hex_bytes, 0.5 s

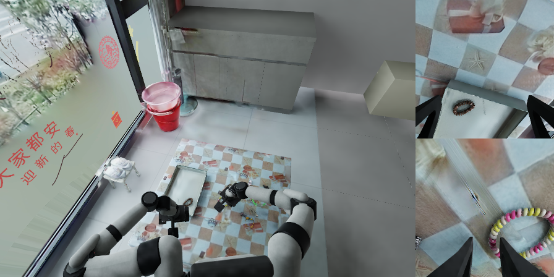R 86 1130 520, 1 100 -2, -70 2 72, 28. L -189 1000 381, -4 100 1, -99 -4 -11, 90. Camera 1148, -3 74 67, 100 3 0

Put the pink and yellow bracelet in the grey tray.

7F67FE852808802804FFF80080080080080080001C
